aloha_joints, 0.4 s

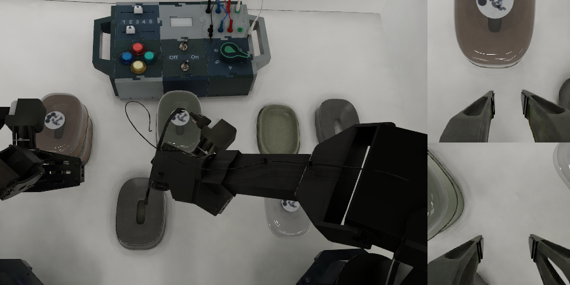R joints 60 21 29 -24 54 118, 213 -48 75, 18 -31 -94, -67 -73 11, 48. L joints -22 -14 66 23 18 -43, 234 225 107, 37 -1 -93, -1 -100 1, 26. Camera 4 -2 767, 39 -9 -92, -4 -100 8
[-0.385, -0.245, 1.152, 0.410, 0.317, -0.754, 0.40, 1.053, 0.361, 0.506, -0.410, 0.942, 2.058, 0.72]

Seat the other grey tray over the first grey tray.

[-0.341, -0.140, 1.214, 0.551, 0.198, -0.848, 0.38, 1.279, 0.413, 0.442, -0.526, 0.821, 1.734, 0.71]
